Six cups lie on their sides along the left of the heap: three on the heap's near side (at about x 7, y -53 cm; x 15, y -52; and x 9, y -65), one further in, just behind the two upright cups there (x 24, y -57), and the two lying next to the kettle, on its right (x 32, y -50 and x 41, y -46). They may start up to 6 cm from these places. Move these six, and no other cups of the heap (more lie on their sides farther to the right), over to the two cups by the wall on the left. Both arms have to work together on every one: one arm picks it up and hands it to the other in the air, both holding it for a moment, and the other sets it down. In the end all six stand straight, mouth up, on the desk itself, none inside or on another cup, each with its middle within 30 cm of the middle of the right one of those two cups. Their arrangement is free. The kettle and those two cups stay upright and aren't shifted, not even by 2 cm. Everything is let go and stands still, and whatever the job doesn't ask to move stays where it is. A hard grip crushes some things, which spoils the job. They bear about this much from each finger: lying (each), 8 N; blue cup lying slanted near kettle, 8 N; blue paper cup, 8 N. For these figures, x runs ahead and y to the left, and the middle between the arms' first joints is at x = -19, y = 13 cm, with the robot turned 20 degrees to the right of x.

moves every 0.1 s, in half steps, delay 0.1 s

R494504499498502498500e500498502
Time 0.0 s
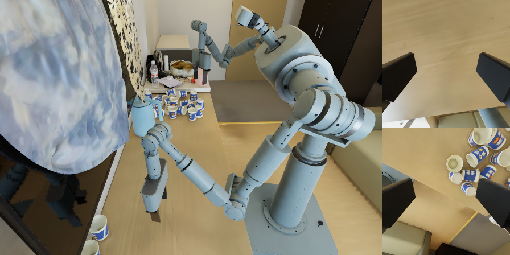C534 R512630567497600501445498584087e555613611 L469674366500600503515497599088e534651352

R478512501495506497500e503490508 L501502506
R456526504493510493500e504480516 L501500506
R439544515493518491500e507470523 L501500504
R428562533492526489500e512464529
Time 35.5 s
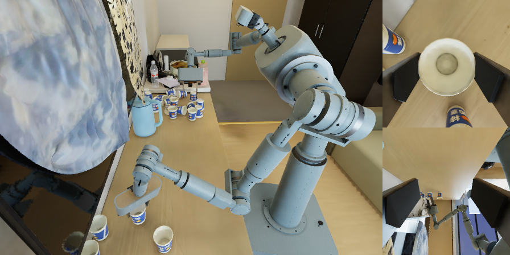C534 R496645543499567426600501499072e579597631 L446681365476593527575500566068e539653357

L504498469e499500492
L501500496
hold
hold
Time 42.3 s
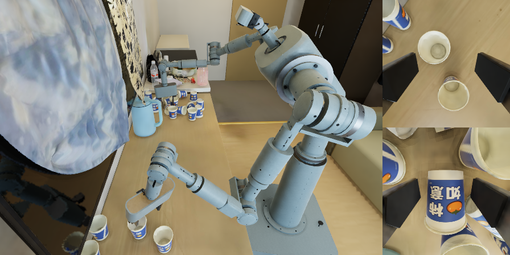C534 R455695600506599510598492520072e537605596 L457672359475594525574501567083e543655350

R502526502
R502520502
R502514500
R500506500500502500484
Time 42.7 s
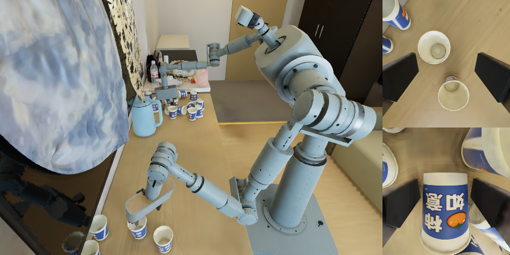C534 R455700600506599510598492520072e537606595 L457672359475594525574501567083e543655350

R500502500500502500484
R500500500500500500494
hold
hold
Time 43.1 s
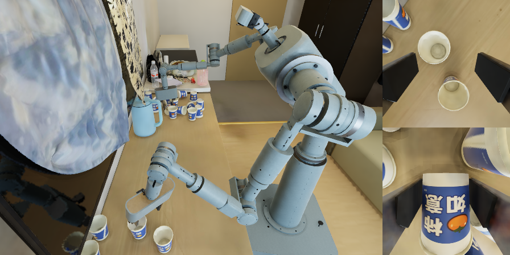C534 R455700600506599510598492519059e536606594 L457672359475594525574501567083e543655350

hold
R498492500
R494484499
R486466502
R480450503
R474432504
R471420506
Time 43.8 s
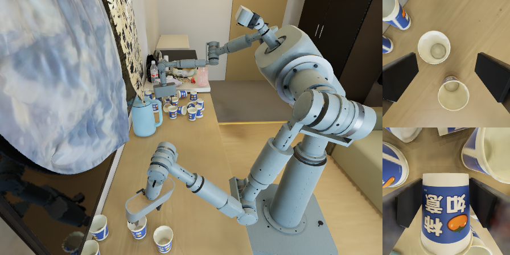C534 R453692600507599510598492519059e534603594 L457672359475594525574501567083e543655350

R475418506
R480422505
R488444504
R494462503
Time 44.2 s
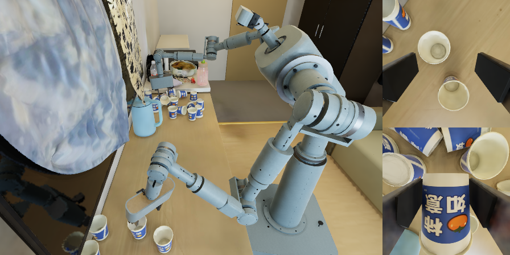C534 R448675601506599510598492519059e531595594 L457672359475594525574501567083e543655350

R498482500
R500494502
R500500500
hold
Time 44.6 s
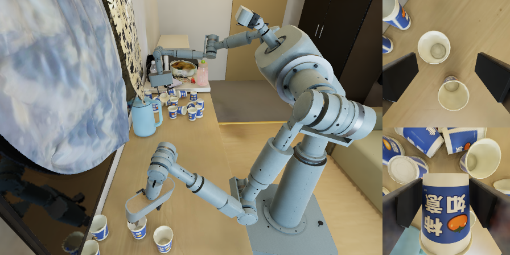C534 R448673601506599510598492519059e531593595 L457672359475594525574501567083e543655350

hold
R499500496498500502500e507504507
R494500487495502507500e515508518
R490498473490504514500e524514529
R491496455482506517500e536518541
R501496439476508518500e548520550
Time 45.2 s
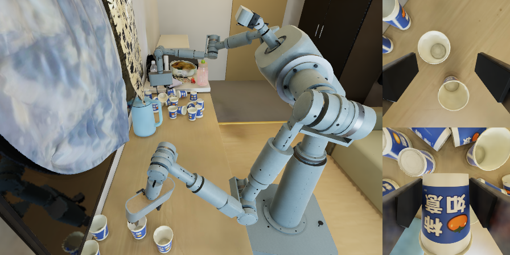C534 R445671595497600501599503517059e536596600 L457672359475594525574501567083e543655350

R515492423472508518500e557522556
R537488406470506514500e565522561
R561482390465506509500e571516560
R584478381462506503500e575512558
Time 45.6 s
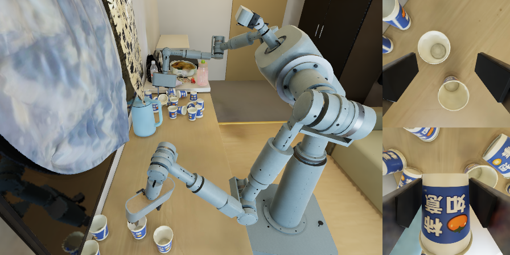C534 R452668573485596478598517508059e548599611 L457672359475594525574501567083e543655350

R608476379461504496500e575508556
R626472379462502489500e572502550
R633470388465504485500e569498545
R629468403469502482500e560494538
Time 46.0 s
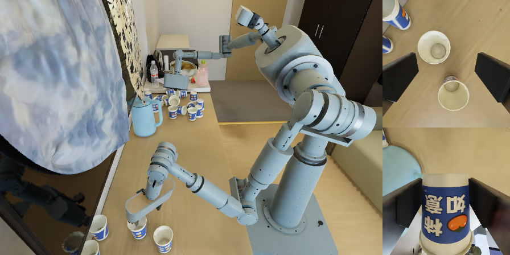C534 R477661547490587452599512500059e562600622 L457672359475594525574501567083e543655350

R616470421475502481500e551492529
R591476442482502484500e537494521
R554488468488500490500e522496513
R519496491e509498505
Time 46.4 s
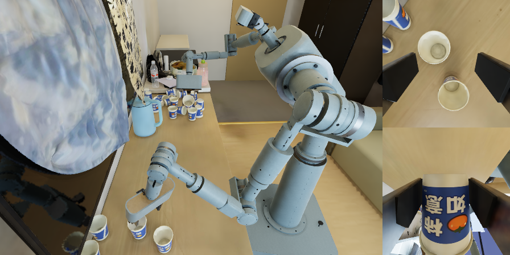C534 R496656534499579439600501499059e570599627 L457672359475594525574501567083e543655350

hold
hold
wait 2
L496500517502502500500e499500504
L485504561507510503500e498500516
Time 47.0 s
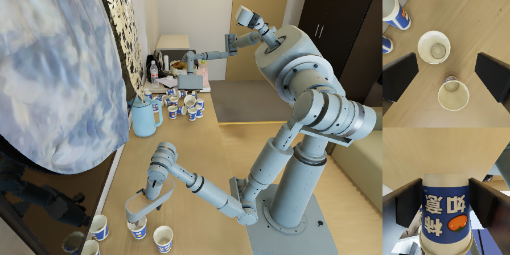C534 R496656534499579439600500499059e571599627 L457672360476593526574501567083e542655351

L473506623511518508500e499502533
L470506684518526510500e497502549
L480498739524532511500e495500561
L500484781528536512500e496498571
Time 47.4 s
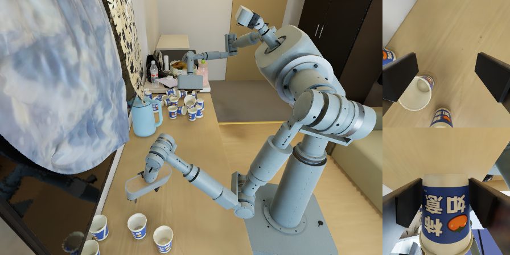C534 R496656534499579439600500499059e571599627 L451673389474589539583500556083e542655358

L528466809532540514500e497494579
L558448821534540513500e498490583
L592430816536540511500e500486585
L620414798536538509500e502484585
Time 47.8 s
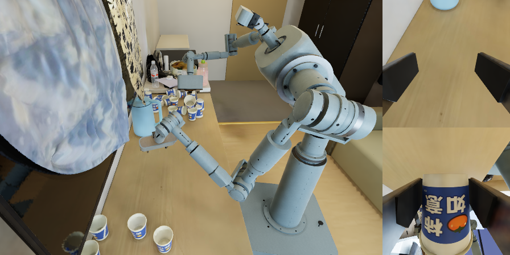C534 R496656534499579439600500499059e571599627 L461663463482571568596499526083e541653375

L637406765535536507500e503480578
L641406722531532506500e506480570
L628418673525526504500e506482558
L603436623519518503500e506486544
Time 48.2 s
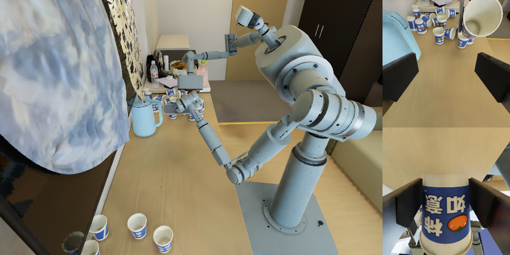C534 R496656534499579439600500499059e571599627 L488644511497552585600500503083e542649389

L562462568510510501500e504492526
L526484525504504499500e501496510
L505496503
hold
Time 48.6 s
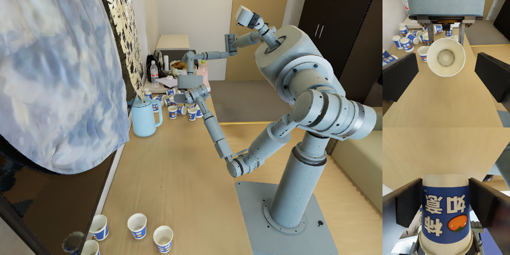C534 R496656534499579439600500499058e571599627 L497639520501548588600500499083e543648394

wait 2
L499510520e501496510
L500530557e504488526
L503534560e504486530
L504516530e505492518
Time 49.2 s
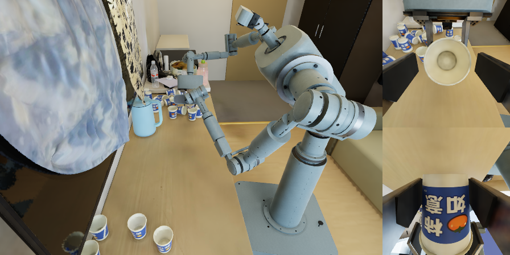C534 R496656534499579439600500499058e571599627 L496643527501548588600499499083e543647396

L501502506e508498511
Le512500510
Le512500510
Le511500508
L500500500500500500484
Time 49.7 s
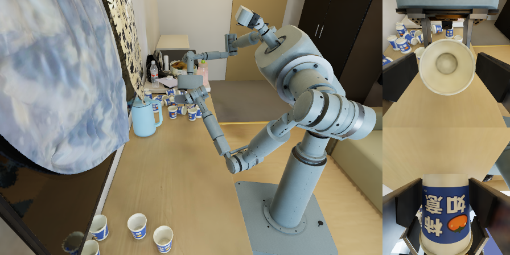C534 R496656534499579439600500499058e571599627 L496644529501548588600500499083e542646397

L500500500500500500484
L500500500500500500493
hold
hold
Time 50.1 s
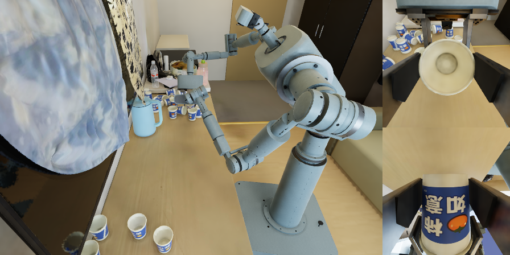C534 R496656534499579439600500499058e571599627 L496644529501548588600500499069e542646397

hold
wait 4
R500500500500500500508
R500500500500500500508
hold
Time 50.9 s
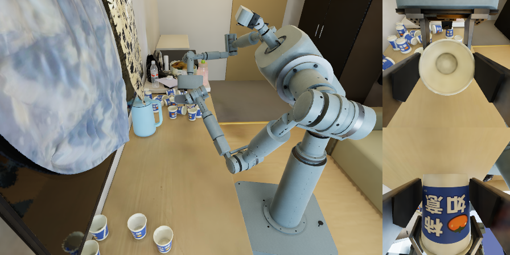C534 R496656534499579439600500499066e571599627 L496644529501548588600500499068e542646397

hold
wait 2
R501486510
R501472522
R499452538
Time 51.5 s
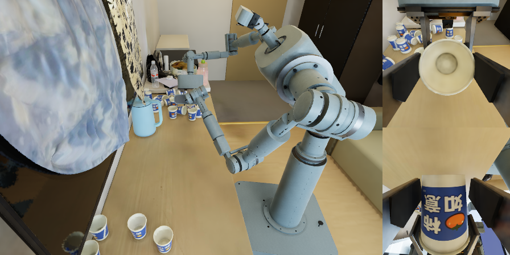C534 R497655535500579439600499499066e572598628 L496644529501548588600500499068e542646397

R499436551
R497458533
R497488510
hold
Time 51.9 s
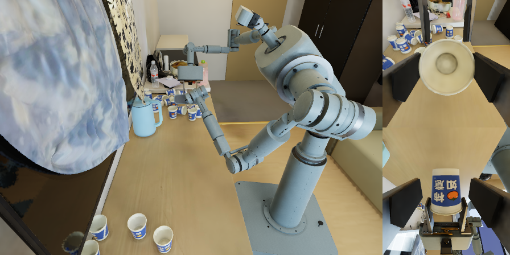C534 R496645542499579439600500498066e574593630 L496644529501548588600500499068e542646397

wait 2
L486506486498498500500e499502494
L449526441492492499500e503510481
L406552378484482498500e511522464
L374576314475472496500e519530447
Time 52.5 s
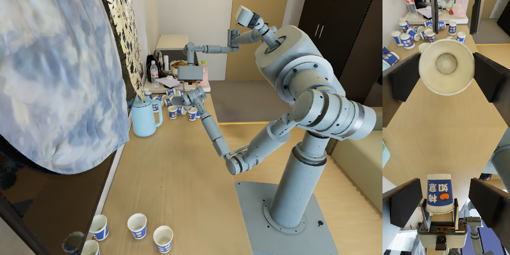C534 R496645542499579439600500498066e574593630 L487649517496553584600499505068e543648393

L366596255469464492500e525536434
L376604201462460491500e532536425
L433562314477476495500e520522455
L454556296477472493500e524520454
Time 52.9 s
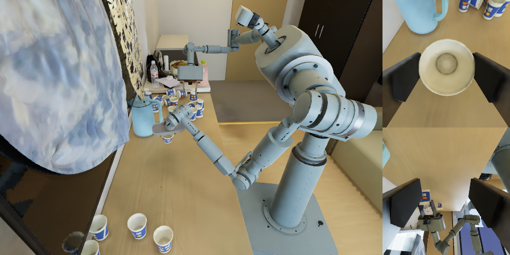C534 R496645542499579439600500498066e574593630 L463668466481572567596498529068e548654380

L464574196463462485500e533524435
L477552287476472489500e522516454
L504536303478474489500e524514458
L532540235467466484500e530516445
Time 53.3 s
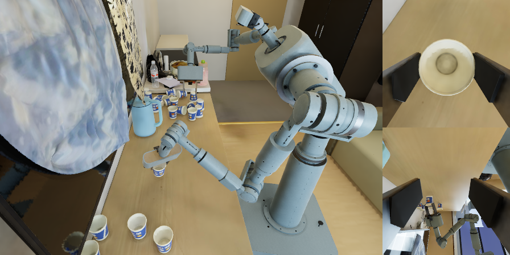C534 R496645542499579439600500498066e574593630 L460678419476585547587497549068e553658370

L547532224467462484500e534514443
L554514302478470487500e526510458
L538504385487482492500e515504476
L514502458495494497500e503502492
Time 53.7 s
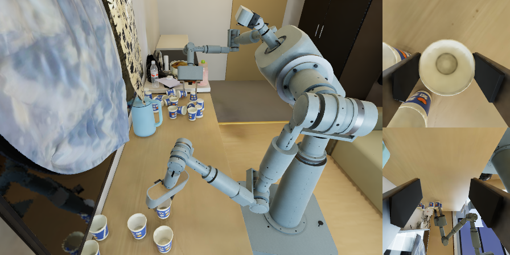C534 R496645542499579439600500498066e574593630 L470682374477594525574500567068e558660363

L501500492
hold
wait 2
L500512500
L500524500
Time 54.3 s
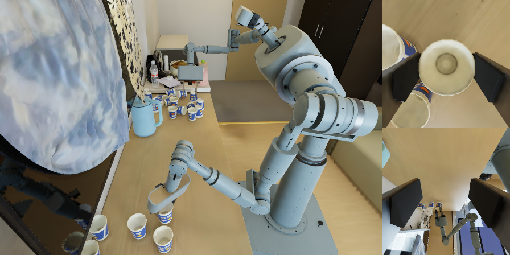C534 R496645542499579439600500498066e574593630 L470683374477594525574500567068e558660362

L502528500
L502526500
L502520500e514504482
L502514500e509502478
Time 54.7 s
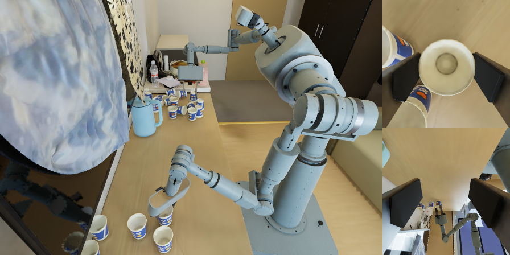C534 R496645542499579439600500498066e574593630 L470688373477594525574500567068e561661361

L502506498500500500515
L502502498500500500515
L500502500500500500505
L500500500
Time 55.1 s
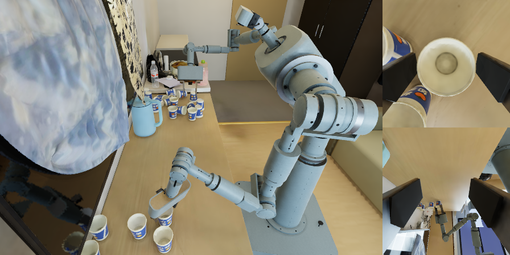C534 R496645542499579439600500498066e574593630 L470689373477594525574500567083e562661359

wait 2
L502480498
L505460495
L505434491
L506416489
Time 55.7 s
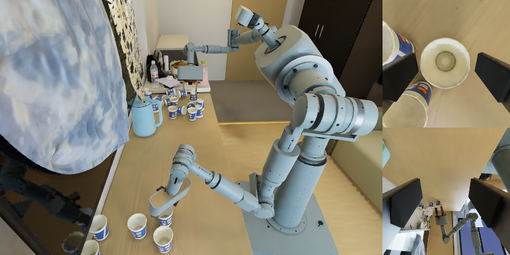C534 R496645542499579439600500498066e574593630 L472682372478594525574499567083e559660362

L499446494
L496482513e488492526
Le501502490
Le501502490
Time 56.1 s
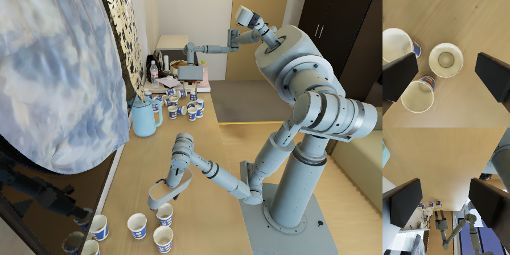C534 R496645542499579439600500498066e574592631 L472674372477594526575500567083e553658370

Le501502490
R501512508505498503500e500496502
R505544532519492507500e505488505
R513580563536482513500e507476509
R518600594549474517500e512466512
R524606622555468518500e516460516
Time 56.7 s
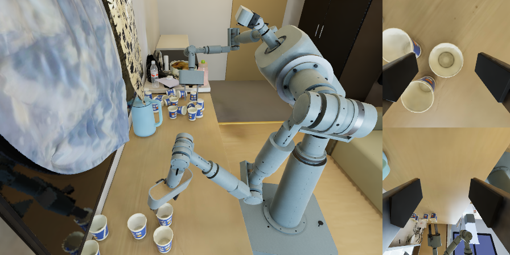C534 R499661555498591460599508512066e575589632 L472674372477594526574500567083e553658370

R524596638559462518500e520458515
R524578640557460516500e520458515
R522554626548462513500e520462513
R519534602538470509500e518472510
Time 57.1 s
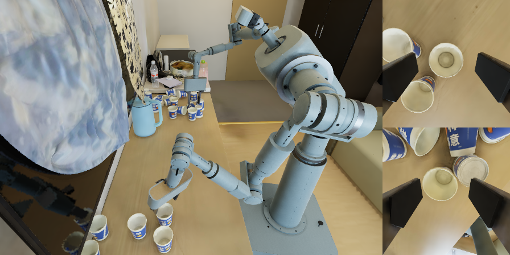C534 R504678583492600498590509544066e579581635 L472674372477594526574500567083e553658370

R511518561523482503500e509484505
R505506523508494501500e502494502
R501500504
hold
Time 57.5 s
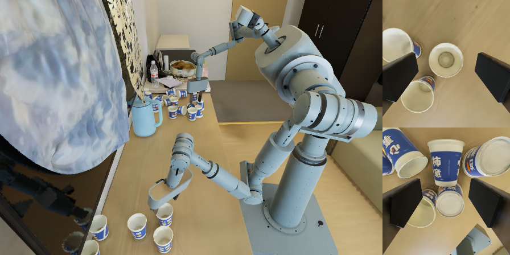C534 R505680591490599507586505551066e581578636 L472674372477594526574500567083e553658370

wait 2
R498506500
R498514502
R500516502
R500516500
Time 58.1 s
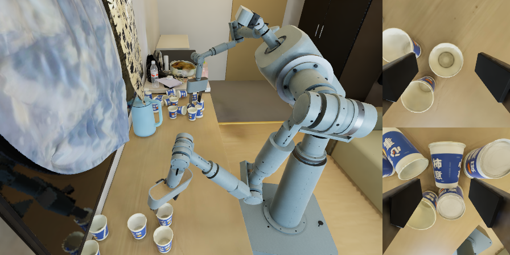C534 R504681592489599507586506551066e581579636 L472674372477594526574500567083e553658370

R498520500
R498524502
R498526502
R498524500
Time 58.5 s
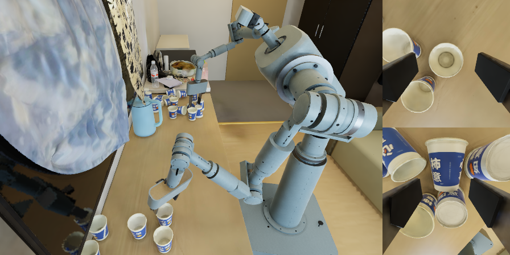C534 R504686592489599507586506551066e580580635 L472674372477594526574500567083e553658370

R498526500
R498526502
R498526502
R498526500
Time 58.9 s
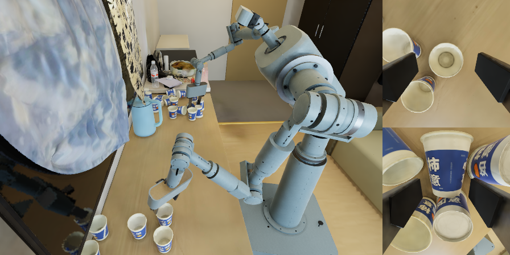C534 R503692592489599507586506551066e579583634 L472674372477594526574500567083e553658370

R498524500
R500524502
R498526502
R498526502
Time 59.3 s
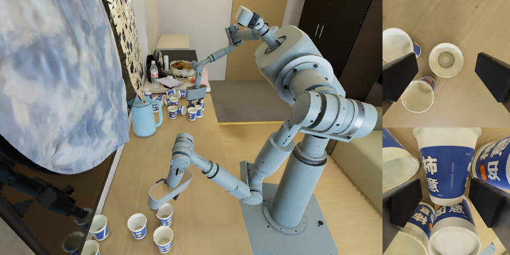C534 R503697593489599507586506551066e578585634 L472674372477594526574500567083e553658370

R498520500
R500514500
R500508500502500500488
R500502500502500500488
